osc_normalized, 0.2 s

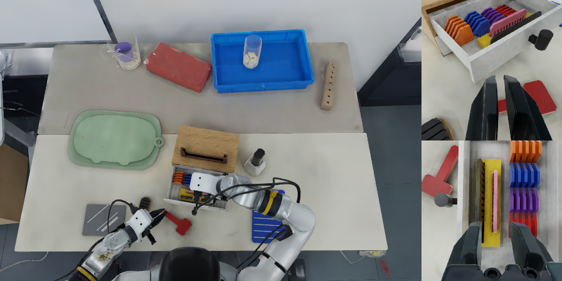R 256 -24 120, 7 46 -89, 99 -16 0, 24. L 200 106 95, 60 -69 -41, -76 -65 0, 6. Camera 56 -44 1085, 35 1 -94, 1 -100 -1

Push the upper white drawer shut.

[0.014, -0.171, 0.034, -0.026, -0.064, 0.137, -0.47, 0.034, -0.045, 0.006, 0.013, 0.008, -0.003, 0.86]
